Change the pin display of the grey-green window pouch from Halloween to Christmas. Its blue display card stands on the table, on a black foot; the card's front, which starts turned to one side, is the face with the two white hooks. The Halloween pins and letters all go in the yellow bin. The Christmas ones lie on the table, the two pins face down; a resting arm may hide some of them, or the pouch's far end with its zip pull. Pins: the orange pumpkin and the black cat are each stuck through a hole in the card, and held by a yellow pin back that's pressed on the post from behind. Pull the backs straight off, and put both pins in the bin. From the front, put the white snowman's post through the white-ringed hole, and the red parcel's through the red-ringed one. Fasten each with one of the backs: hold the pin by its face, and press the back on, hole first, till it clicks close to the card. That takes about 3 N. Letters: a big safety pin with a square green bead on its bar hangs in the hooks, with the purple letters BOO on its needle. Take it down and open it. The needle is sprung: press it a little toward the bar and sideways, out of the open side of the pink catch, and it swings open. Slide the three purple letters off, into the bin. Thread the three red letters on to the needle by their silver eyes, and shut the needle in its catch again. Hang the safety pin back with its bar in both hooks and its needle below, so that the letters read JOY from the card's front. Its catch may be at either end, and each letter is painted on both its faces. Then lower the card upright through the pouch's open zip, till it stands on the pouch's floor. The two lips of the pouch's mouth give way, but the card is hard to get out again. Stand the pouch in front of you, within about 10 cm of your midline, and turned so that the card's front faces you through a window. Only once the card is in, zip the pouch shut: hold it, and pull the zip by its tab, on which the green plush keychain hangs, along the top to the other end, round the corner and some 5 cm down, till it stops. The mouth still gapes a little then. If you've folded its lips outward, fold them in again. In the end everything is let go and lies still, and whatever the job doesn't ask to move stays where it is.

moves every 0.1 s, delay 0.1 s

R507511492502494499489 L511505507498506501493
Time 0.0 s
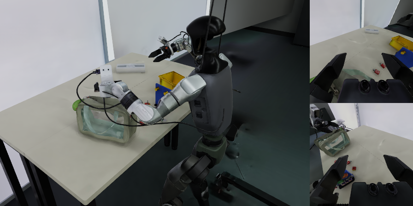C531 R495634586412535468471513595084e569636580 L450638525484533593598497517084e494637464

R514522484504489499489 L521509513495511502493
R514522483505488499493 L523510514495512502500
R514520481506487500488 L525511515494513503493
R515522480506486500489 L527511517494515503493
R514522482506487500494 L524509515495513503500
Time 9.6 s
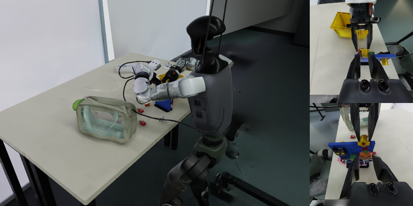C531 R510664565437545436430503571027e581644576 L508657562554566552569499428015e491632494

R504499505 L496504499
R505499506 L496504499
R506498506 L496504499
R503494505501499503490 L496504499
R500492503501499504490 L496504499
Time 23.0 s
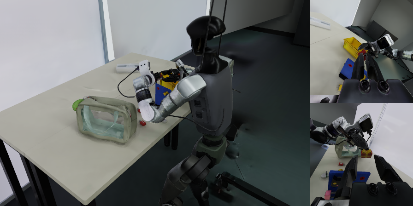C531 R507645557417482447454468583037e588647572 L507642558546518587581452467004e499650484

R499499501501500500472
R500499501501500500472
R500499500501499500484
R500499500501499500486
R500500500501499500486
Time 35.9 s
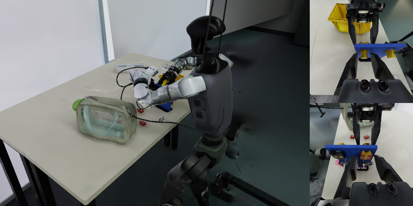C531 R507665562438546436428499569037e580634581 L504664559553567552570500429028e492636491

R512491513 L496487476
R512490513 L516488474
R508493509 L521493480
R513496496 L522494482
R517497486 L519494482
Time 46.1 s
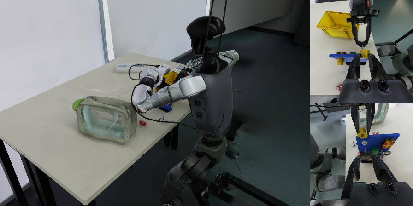C531 R525664559439547436430505571025e595626579 L518657551553567552570499429016e491636485

R507497534506504493490 L501493500
R505500539508505491490 L502490501
R504502538509506490490 L503488501502502500490
R506505540510506489490 L499489498503502500490
R508505542511506488490 L496492494
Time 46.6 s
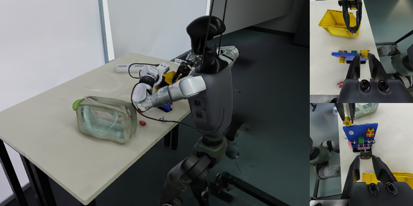C531 R526662573440559445434504575025e593621580 L517656550552568552572498430016e490635485

R508506540510506488490 L495493494
R508507540509507488490 L489497487502501499490
R508507542510507487490 L482502480502499499490
R508506540509507488490 L479503479
R509510541510506488490 L489512490502494501490
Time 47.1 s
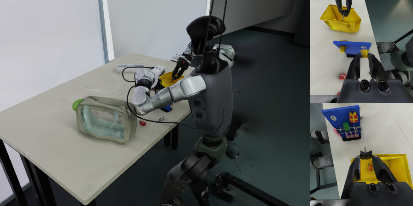C531 R527662589446574459440501580025e588621582 L511657544552568553573497432016e490635478

R510513543510507487490 L495522498502489502490
R509513537509506489490 L499523501502488502490
R509521526506505491490 L499525502502487502490
R508531514504502494490 L499529504502485502490
R505526509503501496490 L500524503501488502490
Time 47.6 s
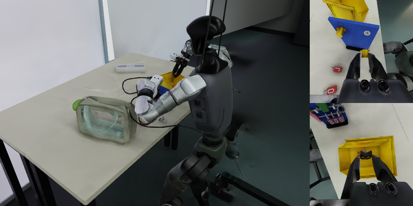C531 R529667603454584471446500584025e581623583 L509669541541568560584497446016e494641471

R504527505502501498490 L500524504501488502490
R503530504 L500529503501487502490
R502527502 L502525503501489501490
R502514503 L500518503501494502490
R504505504 L500515503
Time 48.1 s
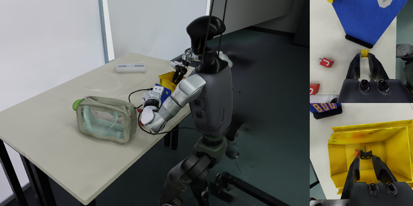C531 R529678604454584472447500585025e579629583 L509682541527570566593498463016e500649468

R503503502502500498518 L502517502
R503503502501500498518 L503517503
R503503502501500498513 L503509503
R504503502 L503503502
R502487501 L503501500
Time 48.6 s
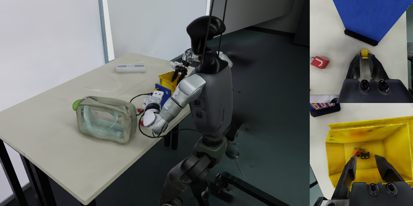C531 R529679605454585473447499585041e579628583 L508688542525570567594500465016e502651468

R501471500 L503501500
R500465499 L503501500
R498462496 L504501500500501499516
R498460498 L503501499500500499516
R499461498 L503500500500500499512
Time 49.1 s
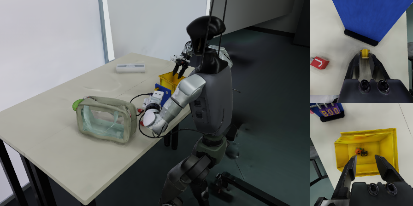C531 R530667605456586474447499585041e581623584 L508688542525570567593500465023e502651468

R498477498e501485500 L502500499
R499490498e501491500 L502500499
R500498499 L500486494499501500500
L498472489499502501500
L498466490
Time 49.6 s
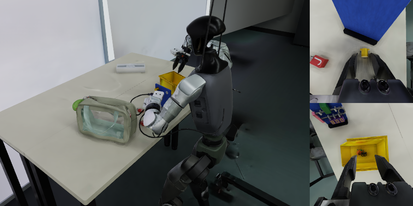C531 R530660605456586473447499585041e581618584 L508687541525571566594499465030e502650467

L498471485498507503500
L499481477493511505500
L499488482494509505500
L501491484495508504496
L501494483494508503500
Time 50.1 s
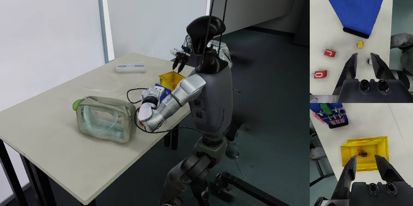C531 R530659604456585473446499584041e581618584 L508679532528577557590500455029e497642463

L498494481494509505500
L500495489497506503500
Re500493500 L500495492498505503500
Re500493500 L499494493498505503500
R502503499 L498495492498505504500
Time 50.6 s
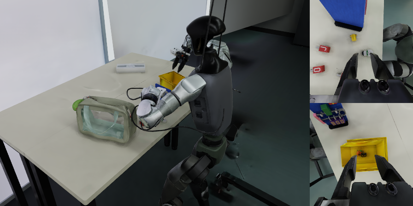C531 R529658605455585473446498584041e581617584 L508678525531583547585499447027e496637461

R502505499 L498496493498504503500
L497496494499504503500
L497495494499504503500
L497495494499504504500
L498496497500503503500
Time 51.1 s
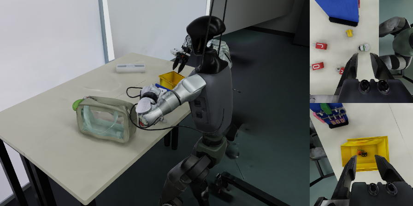C531 R530660604456585473446500584041e581616584 L508677521531586541582498443027e495634460

L497497500500502502500
L497497502
L496497502
L496498502
L496498503
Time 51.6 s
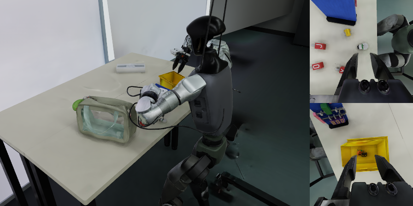C531 R530659604456585472446499584041e581616584 L509677520531587539580498441027e495633460

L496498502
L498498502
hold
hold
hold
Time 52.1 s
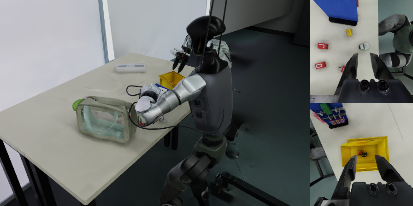C531 R530659604456585473446499584041e581616584 L508676521530587540580499441027e495633460

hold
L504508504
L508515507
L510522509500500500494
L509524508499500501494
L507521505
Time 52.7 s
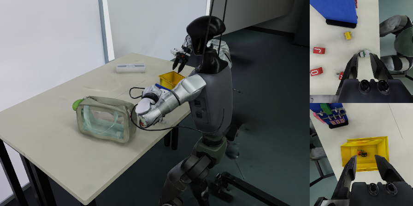C531 R530659604456585473446499584041e581616584 L511681524531586541580500440023e495637462

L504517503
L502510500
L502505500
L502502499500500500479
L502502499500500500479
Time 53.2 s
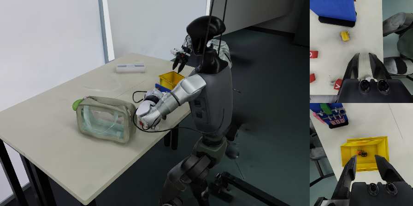C531 R530659604456585473446499584041e581616584 L512685525530587540580500440015e495640464

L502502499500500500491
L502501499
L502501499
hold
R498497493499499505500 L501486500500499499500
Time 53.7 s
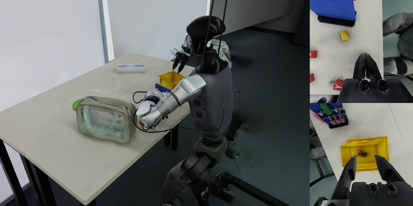C531 R530659604456585473446499584041e582616584 L512686525530587540580500440000e495640464

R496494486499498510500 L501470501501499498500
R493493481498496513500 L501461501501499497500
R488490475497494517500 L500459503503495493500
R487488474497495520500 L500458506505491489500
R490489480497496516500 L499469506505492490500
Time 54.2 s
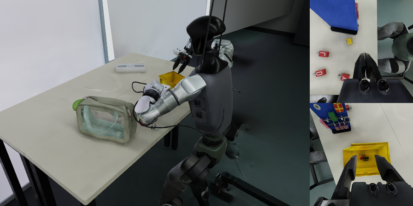C531 R530658600444578470446493584041e588615582 L512673526532584544582498443000e494637466

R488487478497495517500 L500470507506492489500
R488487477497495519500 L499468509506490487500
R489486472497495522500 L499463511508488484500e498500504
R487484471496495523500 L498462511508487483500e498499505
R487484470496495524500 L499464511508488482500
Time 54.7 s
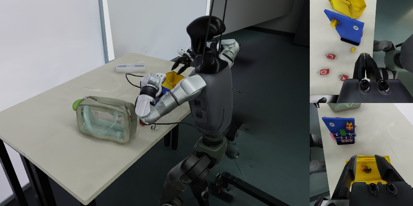C531 R527655590429560464444483581041e594614580 L512659530539572557588488455000e494639468

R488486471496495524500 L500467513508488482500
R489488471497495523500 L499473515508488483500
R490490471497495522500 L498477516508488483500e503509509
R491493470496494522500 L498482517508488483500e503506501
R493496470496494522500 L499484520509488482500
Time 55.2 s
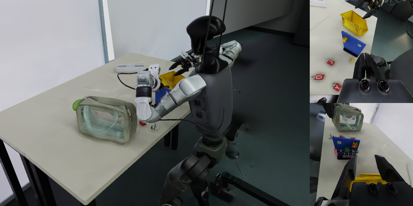C531 R522650579415531457448469579041e596617579 L511648537541555573591472469000e495643473

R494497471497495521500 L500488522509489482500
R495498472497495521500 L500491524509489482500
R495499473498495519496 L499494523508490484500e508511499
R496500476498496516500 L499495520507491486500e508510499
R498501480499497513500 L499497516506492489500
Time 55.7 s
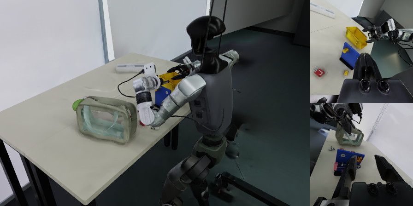C531 R519648567413501450454458578040e594628579 L511645546538535586586454481000e498648474

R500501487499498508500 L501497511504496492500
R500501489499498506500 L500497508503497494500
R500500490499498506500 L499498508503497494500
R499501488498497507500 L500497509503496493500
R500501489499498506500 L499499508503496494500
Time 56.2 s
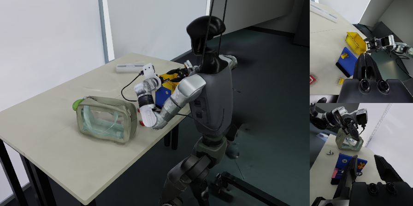C531 R517648562415489448458453578038e593634578 L510644551534525590582446484000e501651474

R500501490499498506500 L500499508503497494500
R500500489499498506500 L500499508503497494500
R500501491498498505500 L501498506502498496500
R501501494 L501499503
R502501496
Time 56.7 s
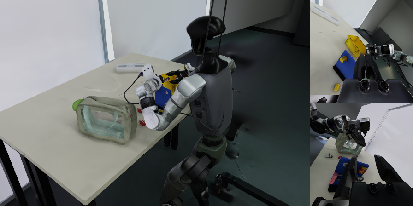C531 R517648559417481447461450578038e591639577 L510644554531520593579441486000e503654476

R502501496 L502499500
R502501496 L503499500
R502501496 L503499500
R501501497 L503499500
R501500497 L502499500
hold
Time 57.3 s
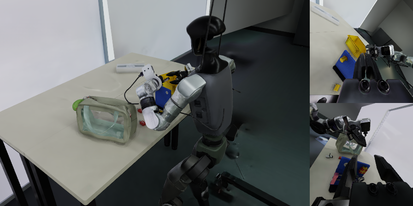C531 R517648559418481446461451578038e591639576 L510644554531520593579440487000e504654476

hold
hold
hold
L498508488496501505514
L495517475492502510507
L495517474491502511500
